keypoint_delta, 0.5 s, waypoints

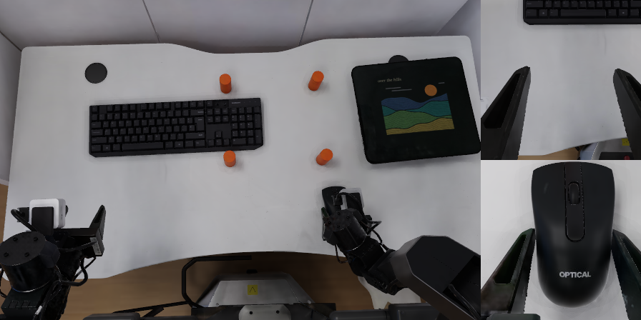R 228 911 73, -4 82 57, 100 0 7, 57. L -278 685 53, -2 68 73, 100 0 2, 59. Camera 945, 0 98 21, 100 0 0

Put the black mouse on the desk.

R499512498516499502486499500 L500500500504500500496500500
